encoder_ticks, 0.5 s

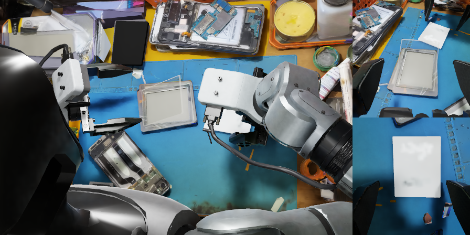R joints -36 -53 37 -28 10 53 54, 213 -89 26, 5 47 -88, 99 -16 -3, 69. L joints -6 39 0 -28 -14 29 -62, 221 74 79, 29 -85 -44, -95 -32 0, 77. Camera 5 -201 729, 26 28 -92, 13 -96 -26
1637,1450,2467,1726,2165,2655,2662,69,1981,2488,2053,1727,1890,2372,1344,77

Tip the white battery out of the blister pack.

1622,1459,2481,1733,2154,2664,2658,69,2014,2480,2086,1707,1866,2366,1344,77
